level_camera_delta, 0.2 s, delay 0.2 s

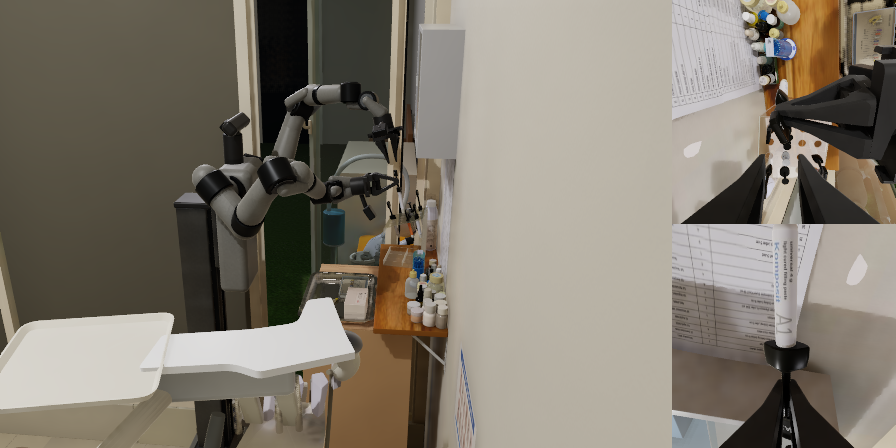R 181 498 1746, 97 -17 -15, 17 15 97, 4. L 171 432 1766, 24 94 -23, -94 28 18, 20. Camera 810, 0 34 94, 100 0 0

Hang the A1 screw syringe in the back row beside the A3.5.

R500503506496499498496 L502506500500499501499
